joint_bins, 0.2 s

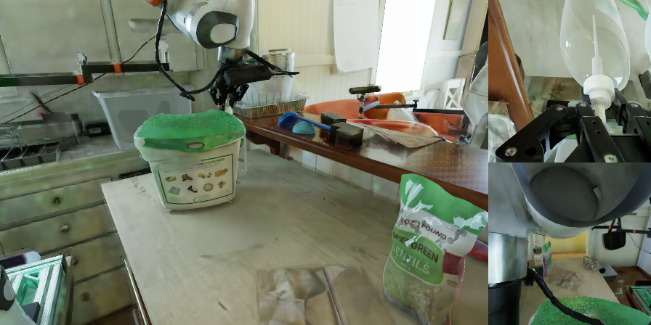R joints 15 18 11 -96 23 123 -83, 597 366 229, 1 43 -90, -99 -11 -7, 27. Camera 271 -499 386, 38 86 -35, 91 -42 -3

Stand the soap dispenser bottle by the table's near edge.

128 126 127 136 127 119 132 0
